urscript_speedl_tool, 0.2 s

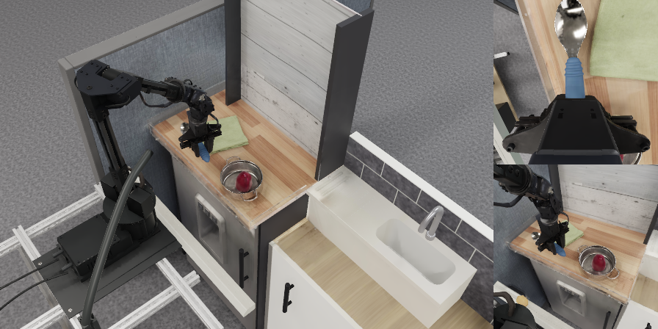R -102 875 849, 2 100 1, 90 -3 44, 24. Camera 929, 0 74 68, 100 0 0

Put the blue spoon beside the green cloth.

speedl(in_tool([-0.003, 0.002, 0.054, 0.01, -0.01, 0.01]), a=5)
rq_move(255)
